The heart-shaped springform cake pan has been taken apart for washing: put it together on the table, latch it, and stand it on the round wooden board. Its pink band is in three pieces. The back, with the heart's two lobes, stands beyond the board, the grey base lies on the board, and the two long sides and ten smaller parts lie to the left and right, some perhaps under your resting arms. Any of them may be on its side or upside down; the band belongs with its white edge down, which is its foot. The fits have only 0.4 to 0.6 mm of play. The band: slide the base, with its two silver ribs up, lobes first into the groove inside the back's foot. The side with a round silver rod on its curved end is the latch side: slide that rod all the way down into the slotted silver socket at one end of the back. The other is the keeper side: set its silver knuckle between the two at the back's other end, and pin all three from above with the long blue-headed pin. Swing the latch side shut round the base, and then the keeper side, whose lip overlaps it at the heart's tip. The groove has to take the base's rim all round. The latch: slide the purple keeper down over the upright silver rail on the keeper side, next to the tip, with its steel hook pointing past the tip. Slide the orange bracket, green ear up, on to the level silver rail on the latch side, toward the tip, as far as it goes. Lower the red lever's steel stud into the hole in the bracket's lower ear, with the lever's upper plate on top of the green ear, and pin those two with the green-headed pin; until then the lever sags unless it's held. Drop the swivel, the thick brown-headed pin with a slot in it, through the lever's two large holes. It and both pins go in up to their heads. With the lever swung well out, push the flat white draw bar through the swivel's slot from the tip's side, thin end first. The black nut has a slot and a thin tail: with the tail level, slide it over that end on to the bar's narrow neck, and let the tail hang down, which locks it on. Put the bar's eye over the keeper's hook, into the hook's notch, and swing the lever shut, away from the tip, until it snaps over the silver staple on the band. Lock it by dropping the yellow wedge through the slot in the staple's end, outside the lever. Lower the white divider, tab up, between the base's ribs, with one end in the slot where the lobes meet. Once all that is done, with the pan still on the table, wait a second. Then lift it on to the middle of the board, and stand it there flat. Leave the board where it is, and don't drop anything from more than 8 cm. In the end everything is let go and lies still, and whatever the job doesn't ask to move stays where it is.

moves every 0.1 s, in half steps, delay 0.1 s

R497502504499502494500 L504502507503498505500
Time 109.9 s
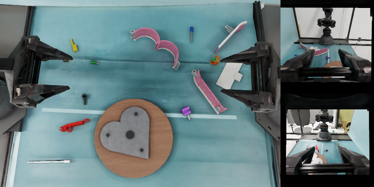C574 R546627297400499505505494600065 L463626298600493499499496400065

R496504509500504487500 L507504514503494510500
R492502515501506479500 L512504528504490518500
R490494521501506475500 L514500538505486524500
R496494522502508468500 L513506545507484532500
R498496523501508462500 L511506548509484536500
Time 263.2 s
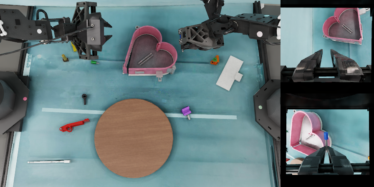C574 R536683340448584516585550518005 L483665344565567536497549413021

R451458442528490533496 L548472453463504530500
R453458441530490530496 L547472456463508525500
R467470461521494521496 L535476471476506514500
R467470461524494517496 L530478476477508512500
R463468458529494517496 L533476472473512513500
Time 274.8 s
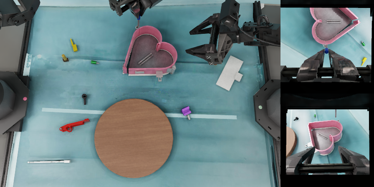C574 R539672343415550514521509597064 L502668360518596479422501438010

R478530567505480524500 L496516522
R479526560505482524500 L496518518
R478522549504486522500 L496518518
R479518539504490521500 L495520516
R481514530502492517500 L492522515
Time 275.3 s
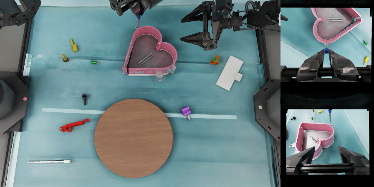C574 R535679356408538504506504600064 L502670361518596480422502438010

R484508526503494514500 L491522513
R487504522502496513500 L491520513
R488502517502498513500 L491516513
R488502513501498511500 L494512514
R488502513501498511500 L491510513
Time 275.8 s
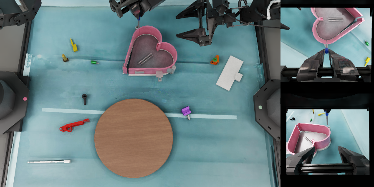C574 R532682360405533501501501600064 L502672361518596480422502438010

R489500514501498511500 L491508513
R489498514501498511500 L491508513
R493496508499500507500 L495508512
R496494502 L496504506
R498494501
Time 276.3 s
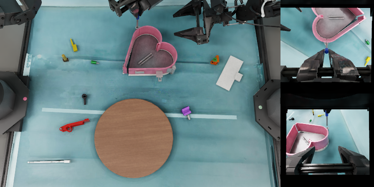C574 R531683363404529499499499600064 L501673362518596480422501437010

R498494501
R498494501
R497492499
R498494501
R498496501
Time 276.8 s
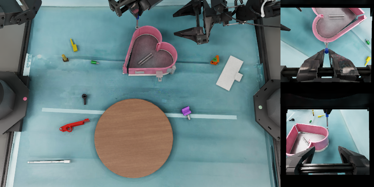C574 R531683363404528499499500600064 L501673362517597481422501437010

hold
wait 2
L500504500
L502508499
L502510499
L502510499501500497491
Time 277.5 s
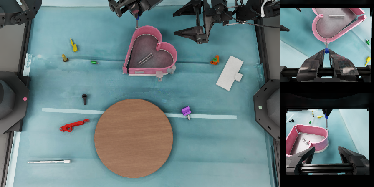C574 R531683363404527500500500600064 L501673363517597481422501437010

L502512499
L502508499
L502504499
L502502499
hold
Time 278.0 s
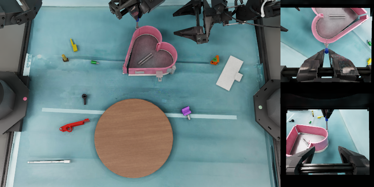C574 R531683363404527500500500600064 L501676362518596481423502436010

hold
hold
hold
L501502502
L500508500
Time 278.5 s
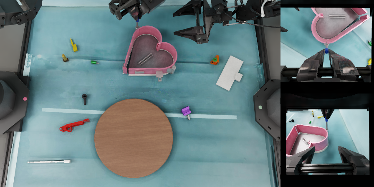C574 R531683363404527500500500600064 L501676362518596481423502437010

L500512500
L502516499
L500516500
L500514500
L500510500
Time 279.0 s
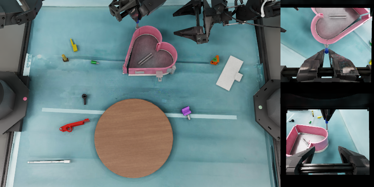C574 R531683363404527500500500600064 L501679362519596481422503437010

L500506500
hold
hold
hold
hold
hold
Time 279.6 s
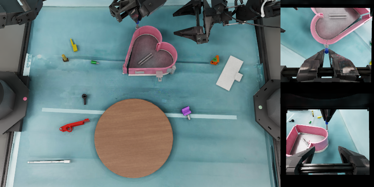C574 R531683363404527500500500600064 L501680362518596481422502437010

hold
L500510500
L500518500
L500514500
L500514500
L500514500
L500516500
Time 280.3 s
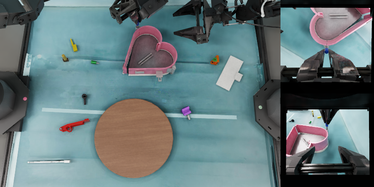C574 R531683363404527500500500600064 L501683362519596481422502437010

L500516500499500503491
L500516500
L500516500
L502508499
L500504500
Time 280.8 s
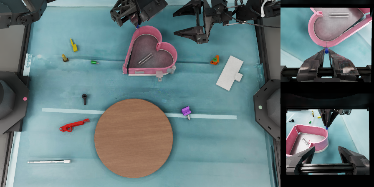C574 R531683363404527500499500600064 L501686362518596480423501437010

hold
hold
L500500500500500500514
L500500500500500500509
L500500500500500500506
hold
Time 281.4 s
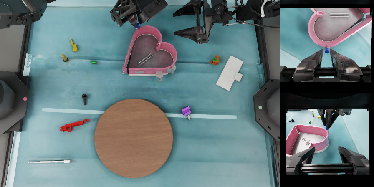C574 R531683363404527500499500600064 L501686363518596480423501437019

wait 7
R496482497502502499500 L496486502
R494466492504502496500 L494472505
R486440480505504493500 L493462508
R477422471506506490500 L496450515
R479434470504504491500 L499448516504498496500
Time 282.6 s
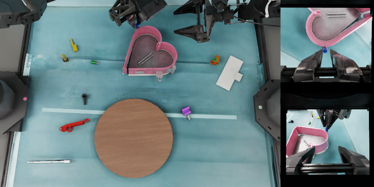C574 R529676361405532503503499600064 L500685362515596478422498437019

R477434467504510491460 L492454506504496494500
R477434462501516488460 L485462496503494492500
R470426454500518487460 L479470486501492493500
R477446467500512491475 L484476490502494495500
R475454463498516492487 L470478477498488492500
